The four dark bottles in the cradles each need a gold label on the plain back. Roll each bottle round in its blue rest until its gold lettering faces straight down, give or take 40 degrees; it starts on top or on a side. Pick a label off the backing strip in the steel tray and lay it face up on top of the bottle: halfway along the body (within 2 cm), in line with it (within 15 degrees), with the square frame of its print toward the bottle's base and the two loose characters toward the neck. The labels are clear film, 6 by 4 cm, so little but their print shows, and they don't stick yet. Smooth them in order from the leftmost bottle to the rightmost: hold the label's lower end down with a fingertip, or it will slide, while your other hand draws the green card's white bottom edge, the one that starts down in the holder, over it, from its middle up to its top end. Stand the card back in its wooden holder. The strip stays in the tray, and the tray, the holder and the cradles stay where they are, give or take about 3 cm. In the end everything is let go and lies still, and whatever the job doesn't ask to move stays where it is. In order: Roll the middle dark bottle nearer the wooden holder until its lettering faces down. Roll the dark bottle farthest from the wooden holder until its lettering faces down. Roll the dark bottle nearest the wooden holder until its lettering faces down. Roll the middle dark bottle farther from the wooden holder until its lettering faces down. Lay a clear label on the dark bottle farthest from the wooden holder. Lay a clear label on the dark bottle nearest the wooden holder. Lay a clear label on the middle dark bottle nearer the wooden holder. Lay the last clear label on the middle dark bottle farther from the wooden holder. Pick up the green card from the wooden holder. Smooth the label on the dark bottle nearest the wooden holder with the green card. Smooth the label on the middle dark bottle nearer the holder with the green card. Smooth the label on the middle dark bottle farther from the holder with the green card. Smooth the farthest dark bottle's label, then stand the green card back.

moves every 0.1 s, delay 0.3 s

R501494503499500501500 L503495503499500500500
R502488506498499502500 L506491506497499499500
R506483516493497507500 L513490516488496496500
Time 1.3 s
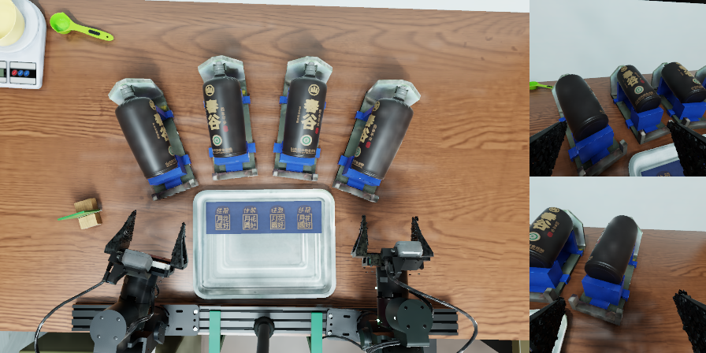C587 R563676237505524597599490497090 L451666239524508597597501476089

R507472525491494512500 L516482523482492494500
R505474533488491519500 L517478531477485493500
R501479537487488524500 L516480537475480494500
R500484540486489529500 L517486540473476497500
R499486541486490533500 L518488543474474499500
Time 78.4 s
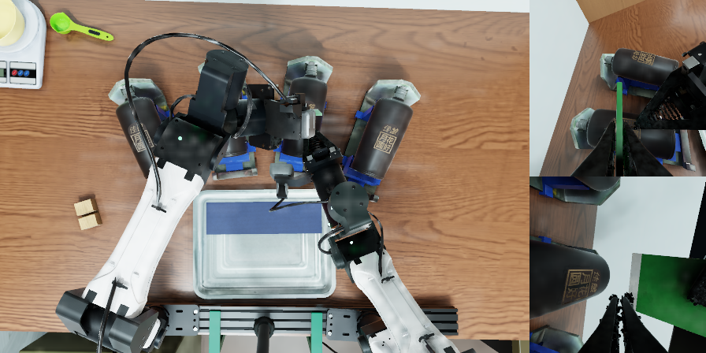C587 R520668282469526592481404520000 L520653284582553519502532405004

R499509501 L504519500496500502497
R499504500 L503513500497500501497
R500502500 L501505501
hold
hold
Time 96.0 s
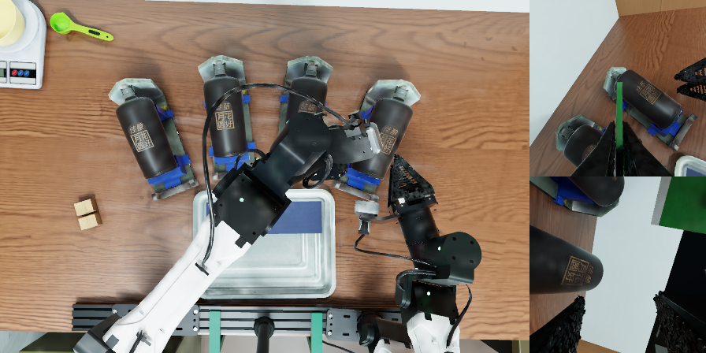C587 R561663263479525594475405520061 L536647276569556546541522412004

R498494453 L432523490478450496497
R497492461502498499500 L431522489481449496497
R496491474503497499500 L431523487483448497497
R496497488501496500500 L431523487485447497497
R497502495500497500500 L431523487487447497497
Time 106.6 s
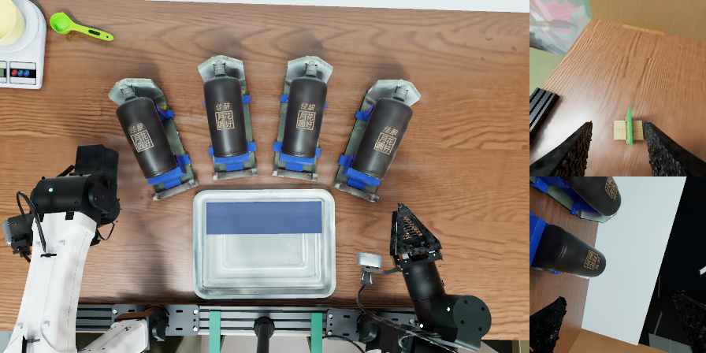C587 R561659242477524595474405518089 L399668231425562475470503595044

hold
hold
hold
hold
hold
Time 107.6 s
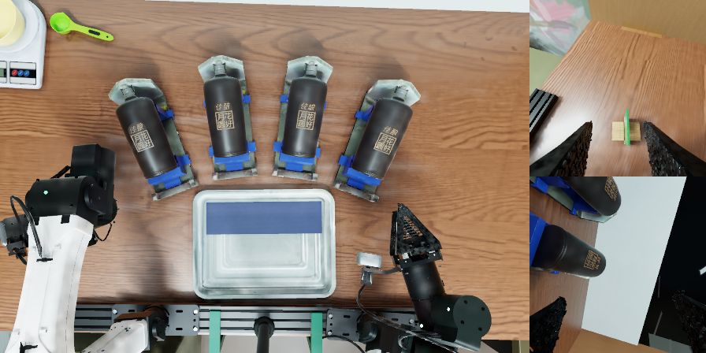C587 R561659242477524595474405518089 L398666231425562476470502595044

hold
hold
hold
hold
hold
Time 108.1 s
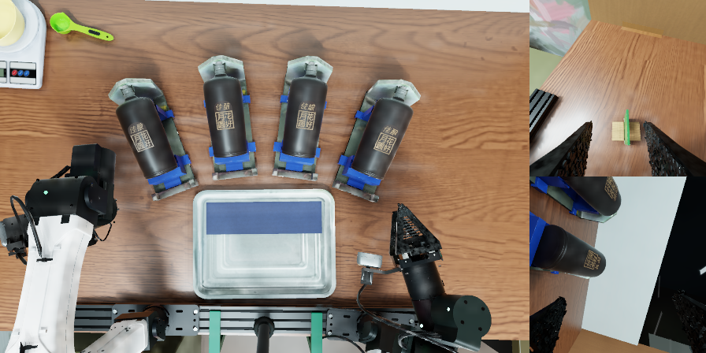C587 R561659242477524595474405518089 L398666231425561476470502595044

done
